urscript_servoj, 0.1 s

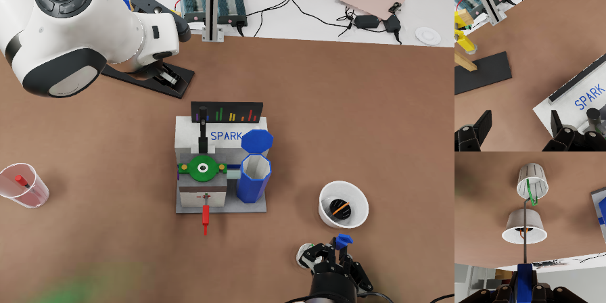R joints 52 -12 42 -153 -41 103 -35, 168 -261 199, 75 -39 -53, 47 88 1, 20. L joints 2 3 -44 -123 21 151 -21, 499 108 304, 45 -20 -87, -56 -82 -10, 75. Camera 12 5 848, 49 -5 -87, 1 -100 7
servoj([0.9105, -0.2152, 0.7261, -2.6740, -0.7130, 1.7951, -0.6051]) # right
rq_move(197) # right
servoj([0.0288, 0.0514, -0.7658, -2.1406, 0.3749, 2.6275, -0.3705]) # left
rq_move(39) # left

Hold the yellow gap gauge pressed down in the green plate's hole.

servoj([0.8900, -0.1419, 0.7461, -2.6354, -0.7634, 1.7607, -0.5465]) # right
rq_move(255) # right
servoj([0.0239, 0.1315, -0.7096, -2.0973, 0.5125, 2.7180, -0.5178]) # left
rq_move(38) # left
